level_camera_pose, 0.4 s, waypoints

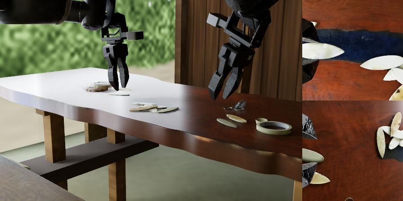R 200 222 1044, -24 92 31, 79 1 61, 43. L -119 254 1372, 11 99 -2, -62 5 -79, 29. Camera 300, 0 22 98, 100 0 0
R550555511476592531579501561043 L470563593511599498438505421029

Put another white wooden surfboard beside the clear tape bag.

L452568603504600498469499405024
